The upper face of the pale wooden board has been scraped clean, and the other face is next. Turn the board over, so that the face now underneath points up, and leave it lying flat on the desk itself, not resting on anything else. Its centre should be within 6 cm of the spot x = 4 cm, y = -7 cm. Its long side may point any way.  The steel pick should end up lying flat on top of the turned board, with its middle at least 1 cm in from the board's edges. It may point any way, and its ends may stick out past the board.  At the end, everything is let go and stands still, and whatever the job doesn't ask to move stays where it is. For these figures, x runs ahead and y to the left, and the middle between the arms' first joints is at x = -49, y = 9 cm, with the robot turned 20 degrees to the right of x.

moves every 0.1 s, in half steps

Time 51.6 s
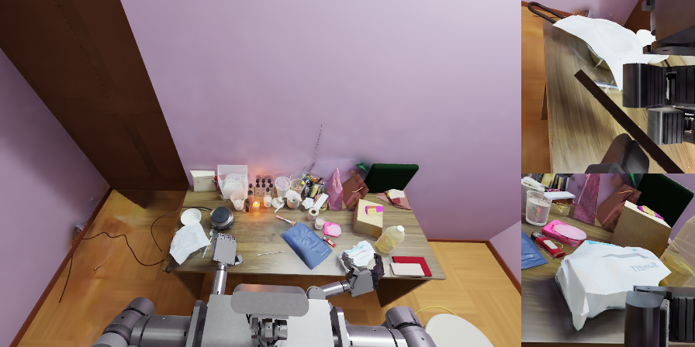C547 R612763353504538592406471516124e588760261 L452759365473596512467479592000e431742239

hold
hold
L504500508500516500507
L509500516500530500500
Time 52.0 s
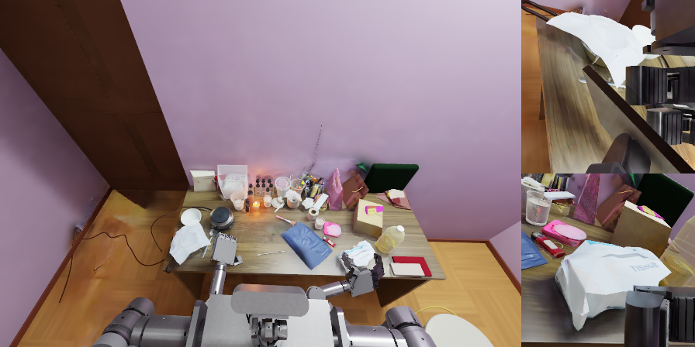C547 R612763353504538592406471516124e587760261 L452759366475596514474480594001e429744240

L511500517500536500500
Re481496487 L513500517500536500500
Re477494485 L517500517498534500500
L519500519496532500500
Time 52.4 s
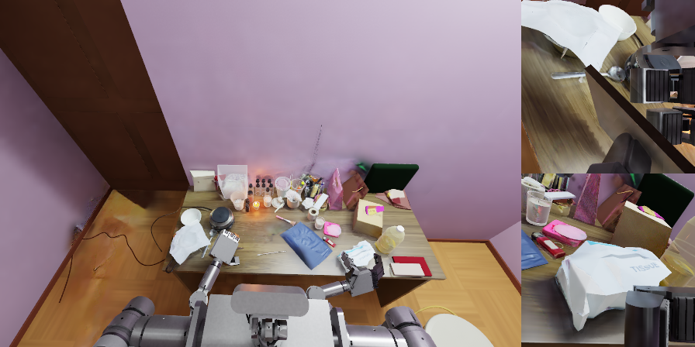C547 R612763353504538592406471516124e585759260 L456760370479596519499481598001e426748245

L511500513498518500500
L511500511496512500500
L519504513492514500500
L521502517492516500500
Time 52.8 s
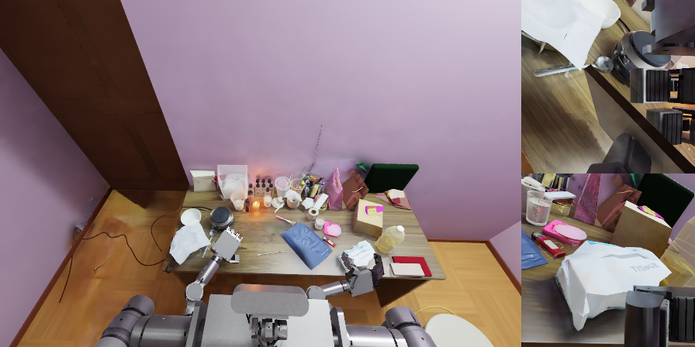C547 R612763353504538592406471516124e585759259 L459760372481597517511485598001e429750251

Re486496493 L519502513494514500500
Re486496493 L519502511494510502500
L523504513490508503500e540490532
L523504515490508501500e544488536
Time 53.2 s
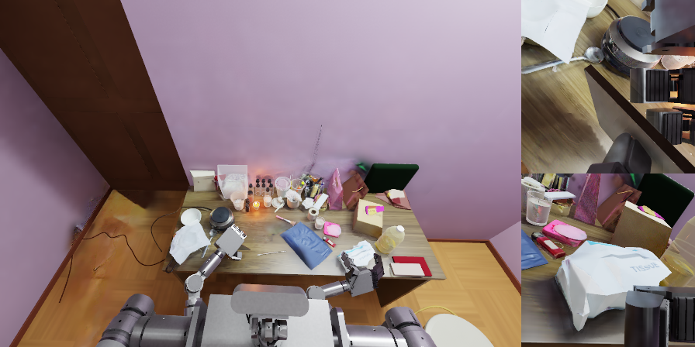C547 R612763353504538592406471516124e583759259 L464761375481597512519491598001e435749259

L525502513490506501500
L525504513490506501500
L519502511492506500500
L517502511492506500500
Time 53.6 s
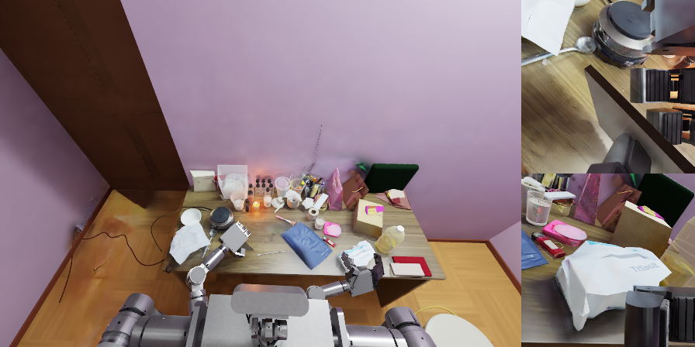C547 R612763353504538592406471516124e583759259 L468762377482598506523498597001e441747266

L521504511490506501500
L525504513490506503500
L525502513490506503500e504498540
L525502513488506501500e498502542
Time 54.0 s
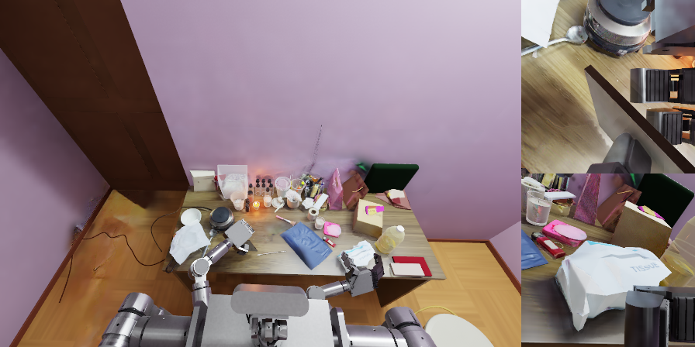C547 R612763353504538592406471516124e583759259 L473763379481598498527507596001e444746274

L521504513492506502500
L521502513492506502500
L523504513490506501500
L525502515490506501500e498496542
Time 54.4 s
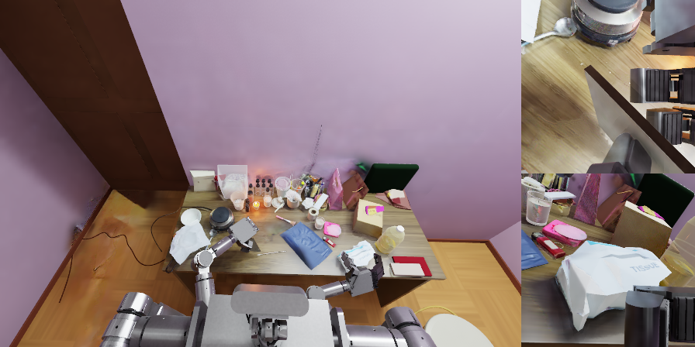C547 R612763353504538592406471516124e583759259 L478764382480598492531514594001e445744281

L525504513488506503500e492500544
L523504513490508503500
L521502513492506500500
L521504513490504501500
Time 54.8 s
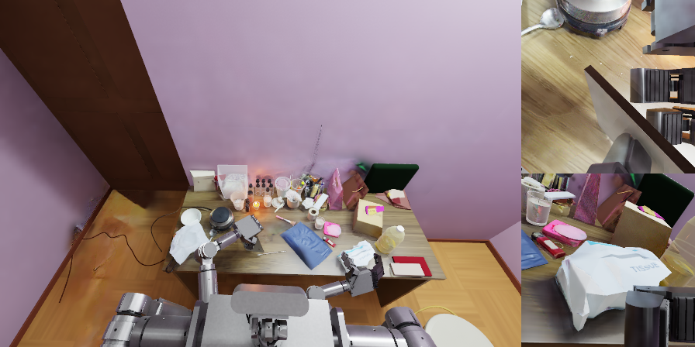C547 R612763353504538592406471516124e583759259 L483765384479597486536521591001e445743289

L521508515488506503500
L523508515488506503500e490492547
L521508515486506503500e486494547
L513506513492504502500
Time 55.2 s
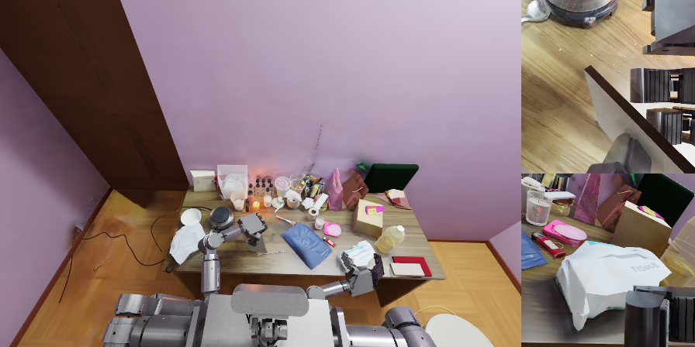C547 R612763353504538592406471516124e583759259 L488767387476595478539530587001e445740298

L509510514490502503500
L507520514486500505500
L507520516486500505500
L505514512490500505500e486492533
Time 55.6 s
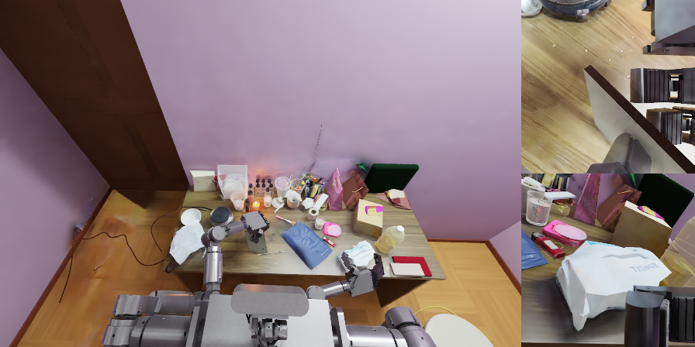C547 R612763353504538592406471516124e583759259 L490770390475592469538539584001e445737304

L503510516e481498527
L501512524
L505514526498502500500
L503510518
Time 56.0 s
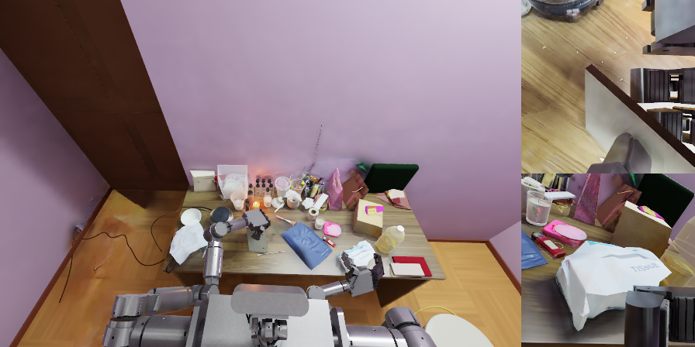C547 R612763353504538592406471516124e583759259 L491772394475591467539541583001e443735310

L503508518
L505512522
L507512526
L505506518
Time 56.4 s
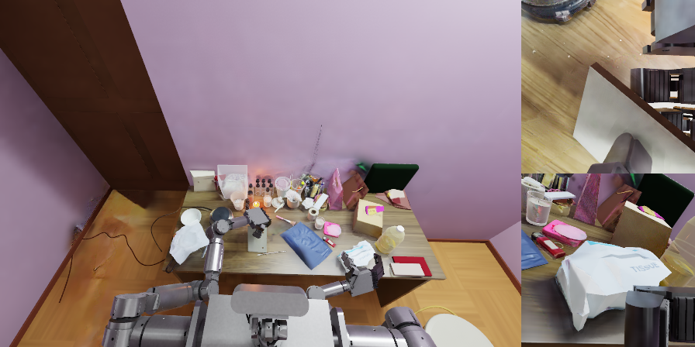C547 R612763353504538592406471516124e583759259 L492775398474591466539541582001e442733313

L503506518
L505510524
L507512526
L505506518
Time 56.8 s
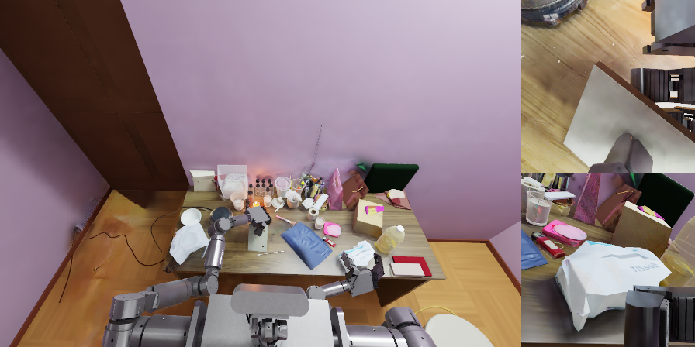C547 R612763353504538592406471516124e583759259 L493777402474590466539542582001e442731317

L503508518
L505516520
L505518522
L503512514
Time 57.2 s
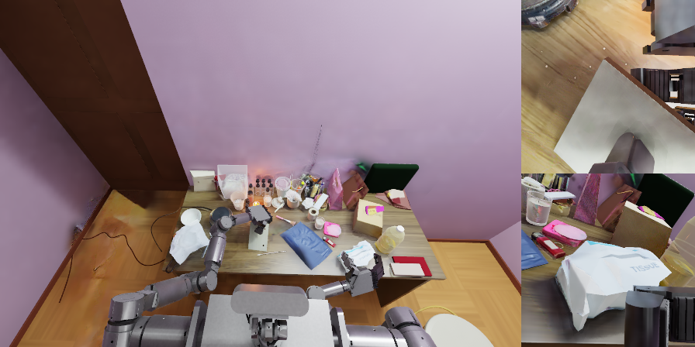C547 R612763353504538592406471516124e583759258 L495780406474591467539542582001e441728320

R488500505498494496500 L503510512502500500514
R476500507496490494500 L503512514506500500506
R472498507496488492500 L505512514506498498500
R474498509496488492500 L505512514506498498500
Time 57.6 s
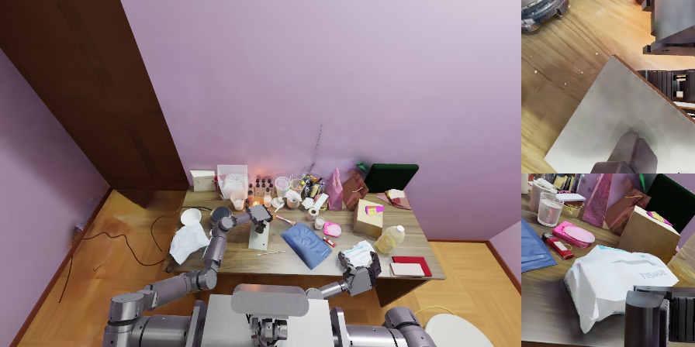C547 R608762355499540592404475510124e584759257 L495782409475592470538538584003e440728321

R476500507496488494500 L505512512504500500506
R476500507496488494500 L500514506504500502519
R474500507494488492500 L496516502508500506519
R472498509494488492500 L496518502508500508507
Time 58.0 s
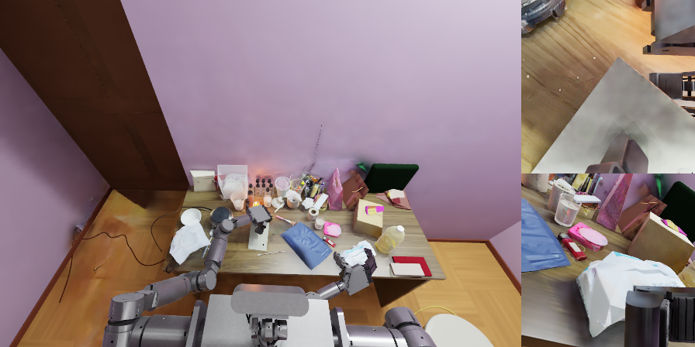C547 R602762356493544589402480502124e585759256 L494786410472593474537535586017e440729320

R472498509496488492500 L498520500506500508500
R476498507496490494500 L498516500506500506500
R478500507496490494500 L498514502506500504517
R474500507496488492500 L498514504504498502517
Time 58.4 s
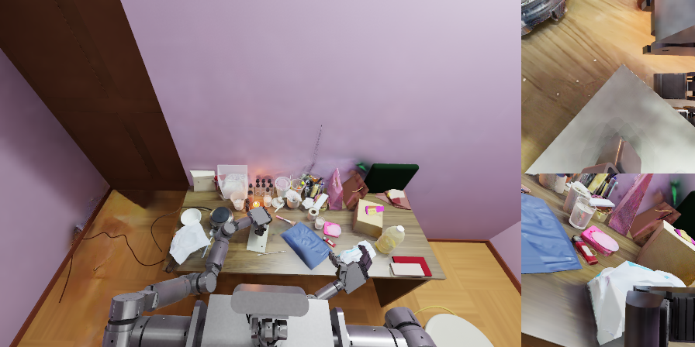C547 R597762358488548587401485495124e586759255 L494789411469592478535533588029e440730319

R472498509496486492500e497498486 L498512506504498500508
R472498509496488492500e493498486 L498514506
R476500507494490492500 L500512504502500498500
R478498507496490494500 L501506510502500498518
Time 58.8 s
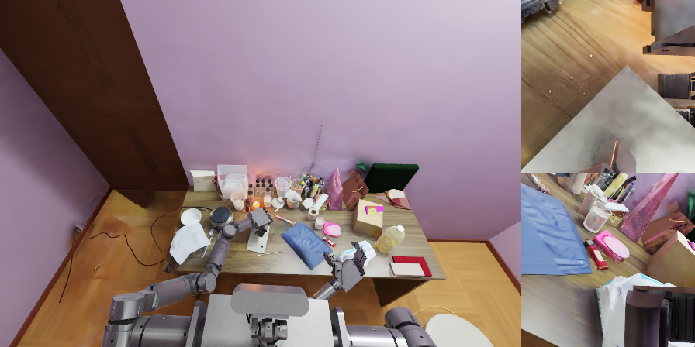C547 R591762360484552584401490487124e586759253 L494792411469593480536531588037e439730319

R474500507496488494500 L499500516502500500518
R472500507496488492500 L499498518502500500508
R472498509496488492500 L499498518
R476498507496488494500e491496484 L501498514502500500500
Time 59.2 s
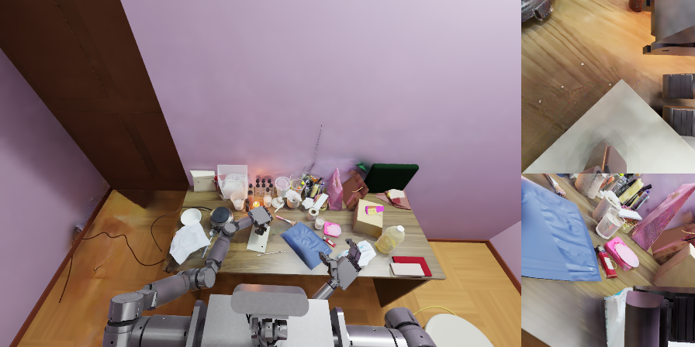C547 R586762361479556580403495478124e587759253 L495791415469593482536529588048e438727323

R476498507496488494500e489494481 L501498516504500500520
R476500507494488492500 L501498518502500498519
R474500509494488492500 L499496518502498498510
R472500509496488492500 L499496520
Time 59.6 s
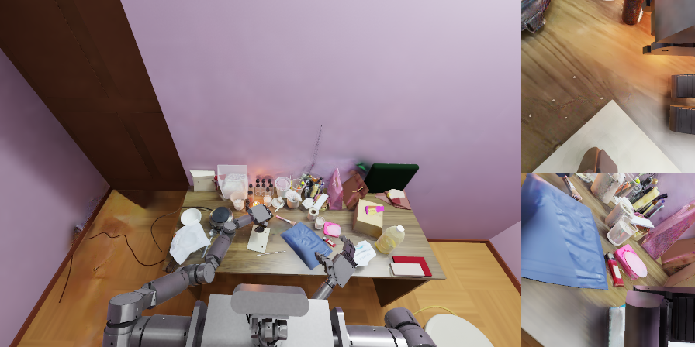C547 R581762363475560576405499470124e586759250 L495791419470594484536527589064e438724326

R476498507496490494500 L501498516
R478498505496490494500e489496487 L500486508
R478500507496490494500e487494485 L498474502
R478502507496490494500 L498472502
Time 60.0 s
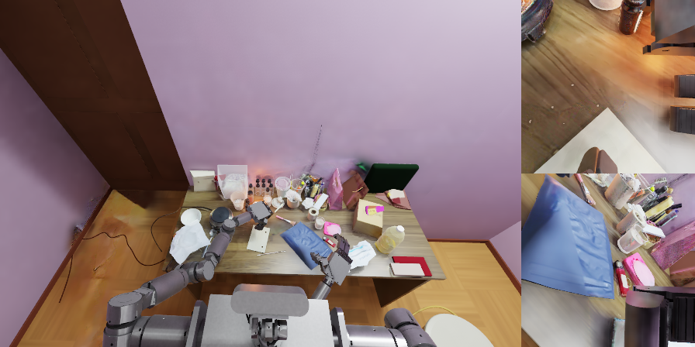C547 R575762364472564572407502462124e586758248 L494787420471594483535527590065e438722327

R478498507496490494500 L498474500
R480498507496490494500 L498474500
R480500505496490496500 L498476500
R478500505496490494500e487496489 L494476496
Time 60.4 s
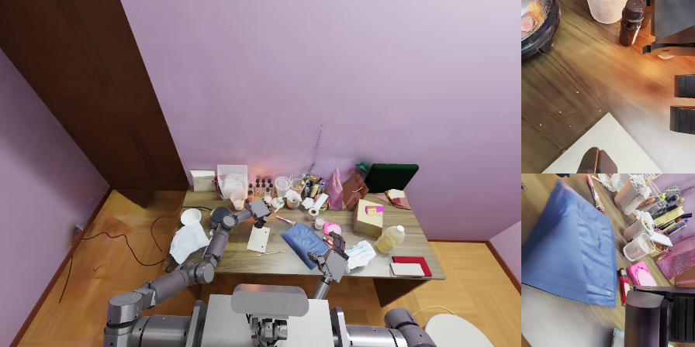C547 R571761366470567568411505456124e586758248 L494781421471594483535527590065e438724326

R476500507496490494500e483494489 L488478493502500500500
R476500509496490494500 L484480491
R476500509496490494500 L486480491502498500500
R474500507496490494500 L486478493
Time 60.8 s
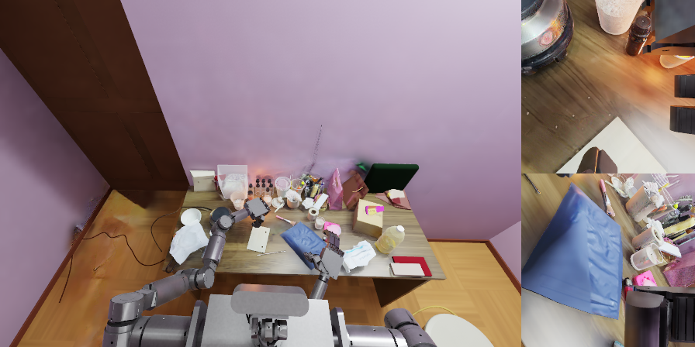C547 R566762367468571563414507449124e585758247 L490777419471594484534526590065e437728322

R484500505498492496500 L490488495
R486500505498494496500e488494491 L488492493500498500500
R484500505498494496500e483494489 L479492489500496500500
R480500505496492496500 L475492487502496500500
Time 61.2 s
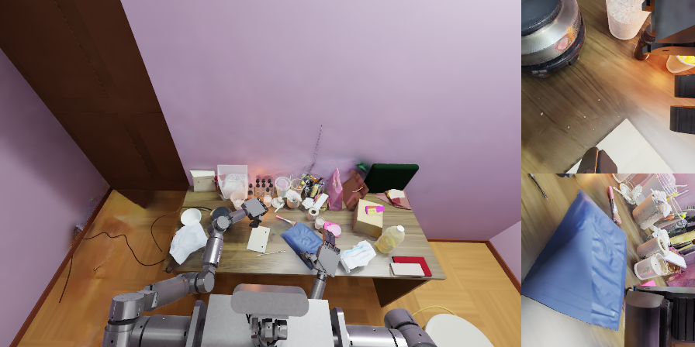C547 R562762369467573560418509444124e584757246 L487774417472595484533525591065e437731319

R482500505496492494500 L477492485
R482500507498492496500 L477492485500496500500
R480502507498492496500 L477492487502496500500
R482500505496492496500e488496495 L477494487502496500500
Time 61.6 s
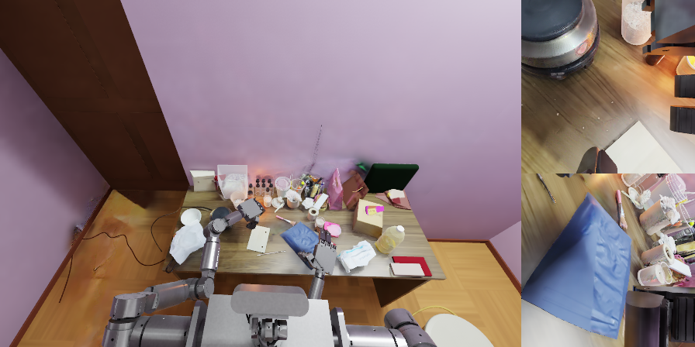C547 R558762370466575556421510439124e583757247 L483772414473595485531524592065e437735315

R482500505496492496500e484494493 L479494487500496498506
R480502507496492494500 L477492487500498500506
R478502507496492494500 L477492487502498500500
R478502507498492496500 L475492487502496500500
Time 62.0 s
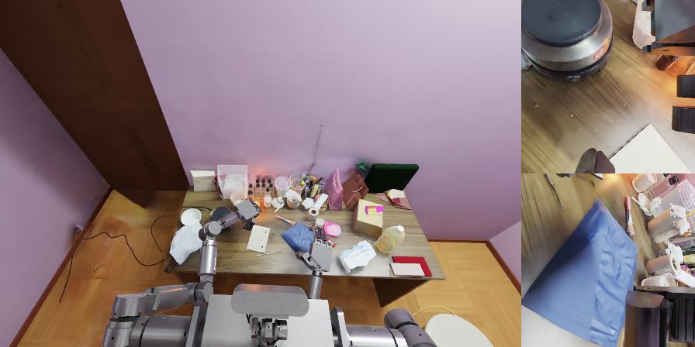C547 R554762371466578552426511434124e581757246 L478770412474595485529523593070e436738312

R478502507498490496500 L475494485
R478502507496490494500 L477492485500496498500
R478502507496492494500e482494497 L477492487
R478500507496492496500e480494497 L477492487502496500500
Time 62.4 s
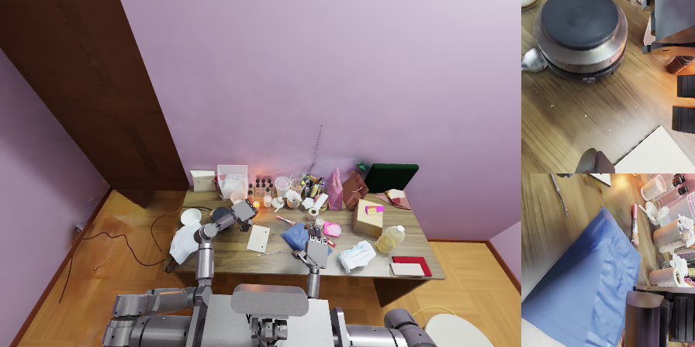C547 R550762373466581548431513429124e580756247 L473768409475596485527522594070e435741309

R478502507496492496500 L477492487
R478502507498492496500 L477494485502496500500
R478502505496490494500 L477492487
R478502507496490494500 L477492487500496498500
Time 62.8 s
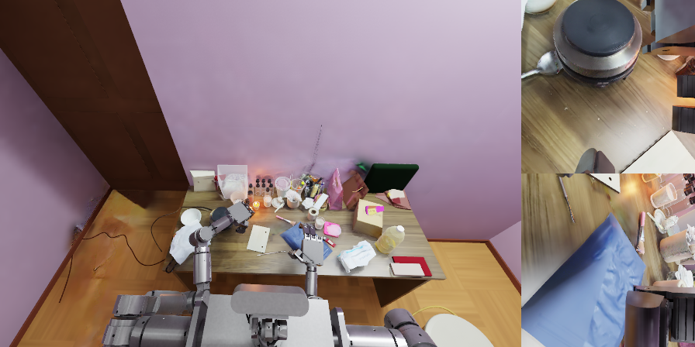C547 R545763374466584543436513424124e578756247 L469766406475596485524521595070e435743306

R476502507496492496500 L475490487
R478502507496492496500 L475492487502496500500
R478502507498492496500 L477492487502496500505e503506486
R476502507498492496500 L477494485500496498505
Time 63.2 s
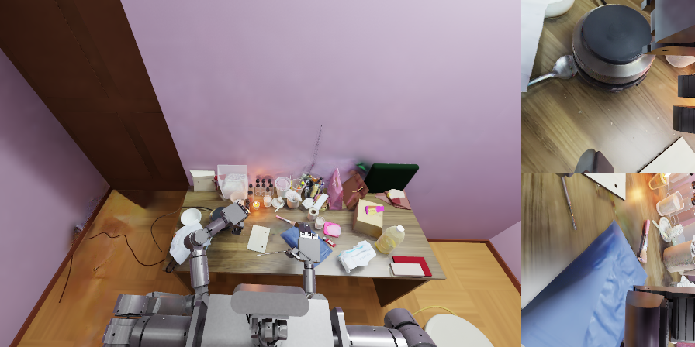C547 R541763375467586539441513420124e576755249 L463765403476596485521520596072e434745303

R478502509496492494500e482494505 L477492487
R476504507496490496500 L477492487502496500500
R476502507496490496500 L477490487
R478502507496492496500 L475492485500496500500
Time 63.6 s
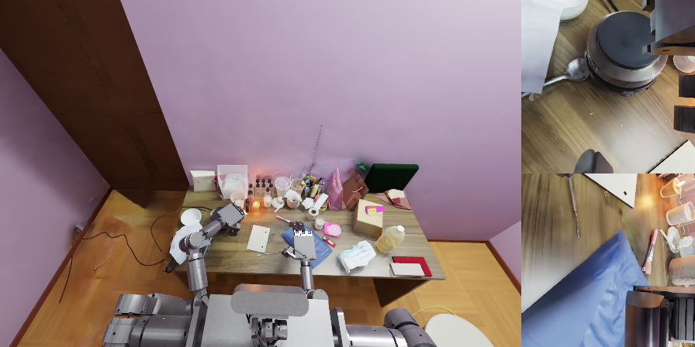C547 R536764377468589534447513416124e573754250 L459762400478596485519519596073e433747301

R476502507498492498500 L475492487
R478502507498492496500 L477494487502496498500
R478502507496492494500 L477492487
R476502507496492496500e507506522 L477492487500496500500
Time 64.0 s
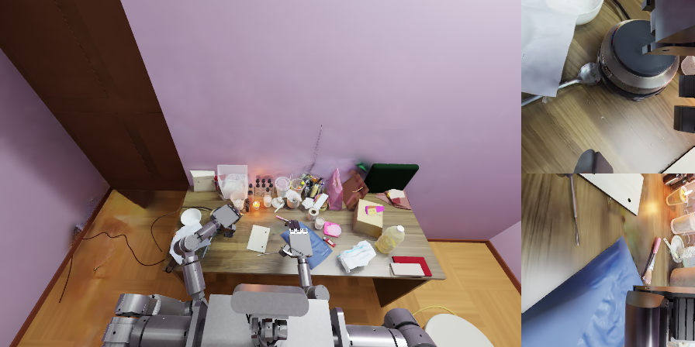C547 R532764378470590530452513413124e570754252 L454760397479597486517518597073e432748299

R474502507496492498500e519512529 L475490487500496500500
R476504507496492496500 L477492487502496500500
R476502507498490496500 L477492487
R476502507498490496500 L477492487500496498500
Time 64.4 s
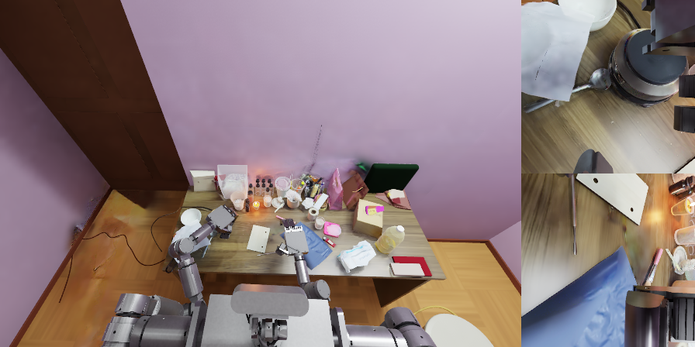C547 R527765380471592526458513410124e573755257 L449759395480597486514517597073e431749298

R476502507496492496500 L475492487502496498506
R476504507496492496500 L475492487502496500506
R478504507496492496500e524510537 L477492487
R478502507496492496500e526510539 L477490487500496498500
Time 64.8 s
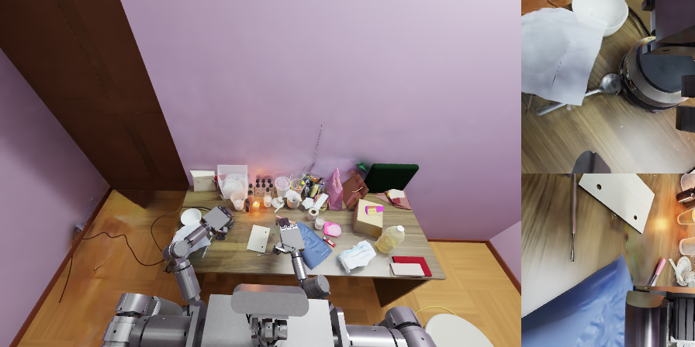C547 R522766382473594522464511407124e575757263 L444757392481597486512516598077e429751297

R476502507498492496500 L475490487
R476504507496492496500 L475492487502496500500
R478504507496492494500 L477492487e500504492
R476502509496490494500 L488496493
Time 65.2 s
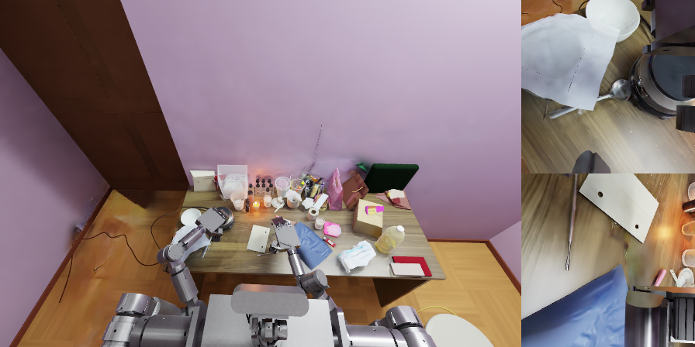C547 R517767383475595518470510405124e578757270 L439755389482597486509516598078e428752296

R474504509496490494500
R472502507496490496500
R474502507496490496500
R478502507498492494500
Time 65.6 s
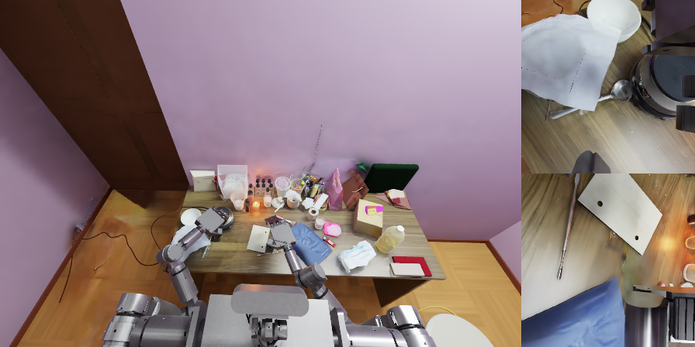C547 R512767385478597513477508403124e580757278 L439755389482597486509516598078e428752296

R480504507498492494500
R482504505496494496500
R484502505498494498500
R484500505498494498500
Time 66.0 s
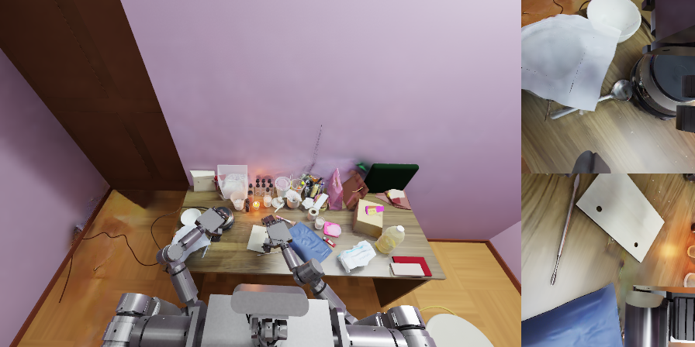C547 R509768386480597511482507402124e580756283 L439755389482597486509516598078e428752296

R486500505498494496500
R488502505
R490502505498496498500
R490502503
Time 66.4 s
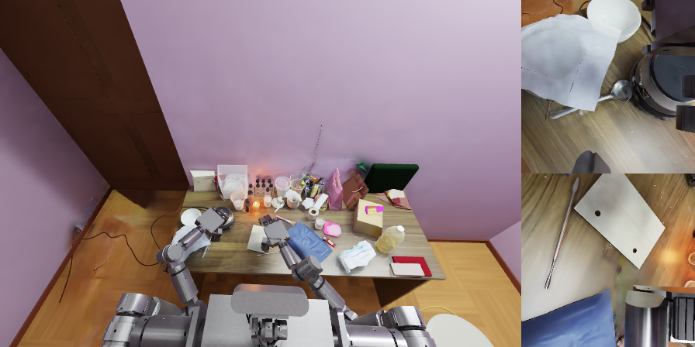C547 R506768387481598509486506401124e581755287 L439755389482597486509516598078e428752296

R490500503498496498500
R492504502
R492500502500498498500
R494502502
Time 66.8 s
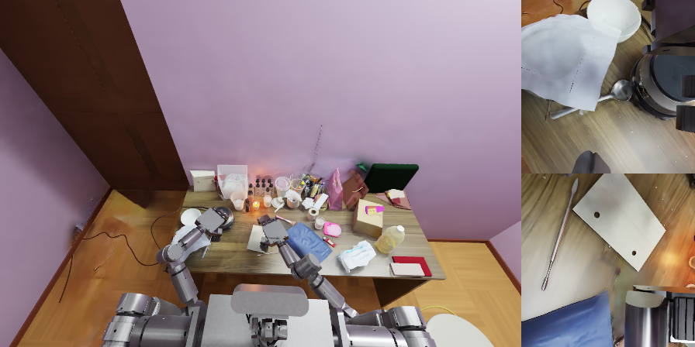C547 R505769387483598507487505401124e581754289 L439755389482597486509516598078e428752296

R494502502498498498500
R494500502
R496500502500498500500
R496502500500498498500
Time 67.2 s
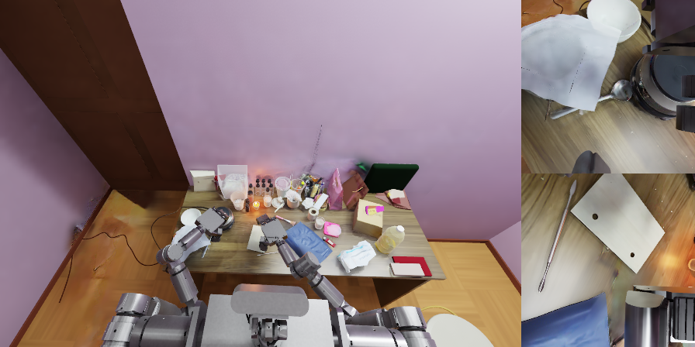C547 R504769388484598507489505401124e581753291 L439755389482597486509516598078e428752296

R494500500
R494500502498498500500
R496502502
R496500502500498498500
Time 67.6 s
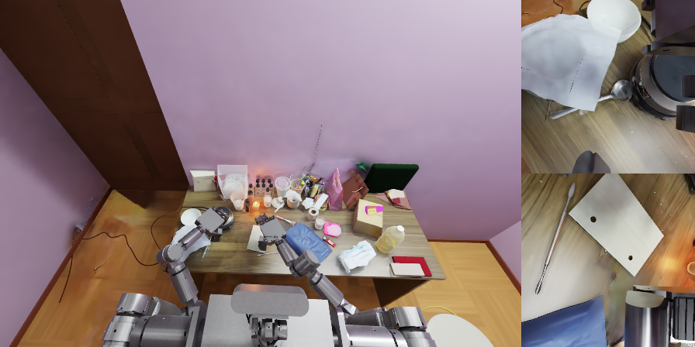C547 R502769388484599506490504401124e581752293 L439755389482597486509516598078e428752296

R496502500
R496500500500498500500
R496500500498498500500
R494500502
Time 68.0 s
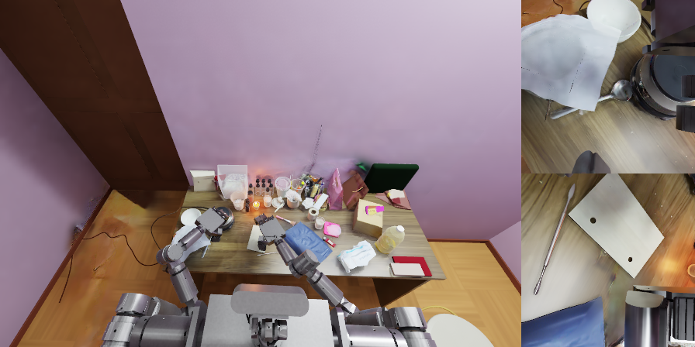C547 R502769388484599505491504400124e581752294 L439755389482597486509516598078e428752296

R496500502
hold
hold
hold
R506510496504498500465
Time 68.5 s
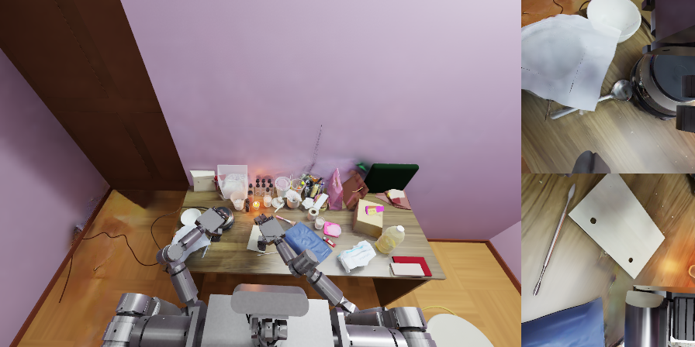C547 R501769388484599505492504400100e581752293 L439755389482597486509516598078e428752296

R512520491506498500465
R513526487506500502511
R513524489506500502500
R513524489508500502500
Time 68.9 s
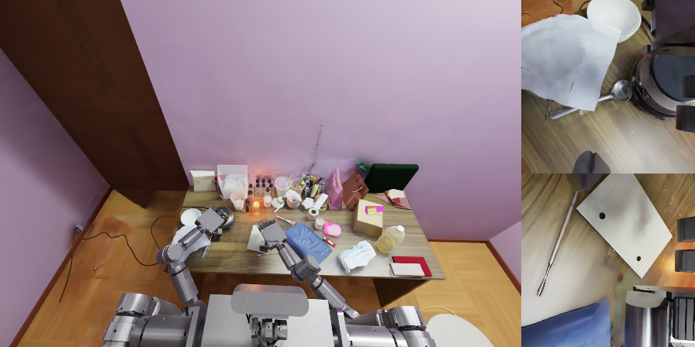C547 R504774386484598510492509401085e582755287 L439755389482597486509516598078e428752296

R510520492506500502500
R509520490506498500470
R512520491506498502471
R513524489506500502513
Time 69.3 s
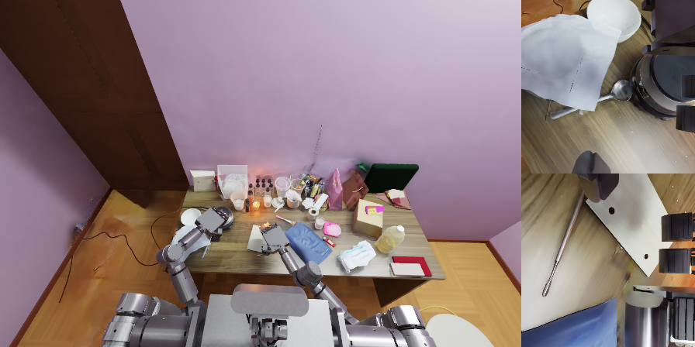C547 R506778384482597514493513401053e582757280 L439755389482597486509516598078e428752296

R513526489508500500500
R511524489508500502500
R510518492
R510520492504500500470e439480447
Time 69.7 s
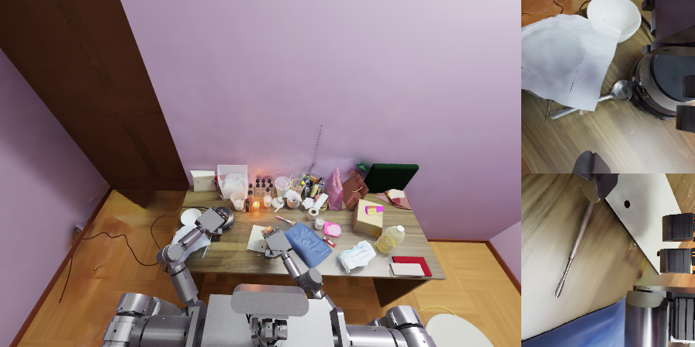C547 R509783382482596519493518402035e575756270 L439755389482597486509516598078e428752296

R512522491508500502470
R509524486506500506511
R507522486504498504500
R509522490506500504500
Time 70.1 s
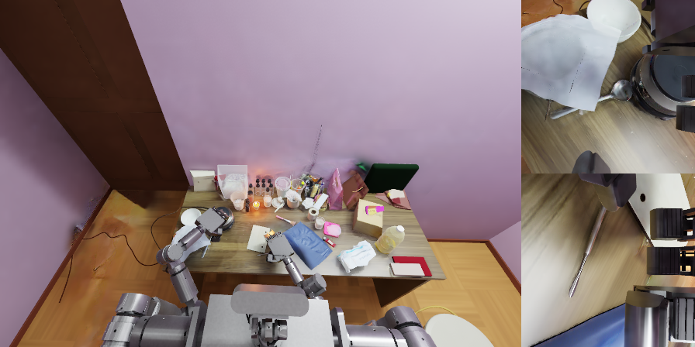C547 R512788380480595524493523403023e562749263 L439755389482597486509516598078e428752296

R506514494
R500514496e514508505
R502524498502498502500e522514509
R504528496
